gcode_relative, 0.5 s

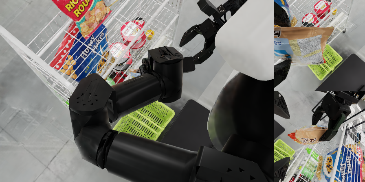R 264 -147 42, 34 70 -62, 68 -64 -36, 90. L 331 -22 -14, 24 -10 -97, -68 70 -24, 72. Camera 137 309 988, 18 -26 -95, -81 -58 0

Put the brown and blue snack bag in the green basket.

T2 G91 G1 X0.6 Y-2.1 Z-12.9 A0.0 B0.0 C0.1 S33.2
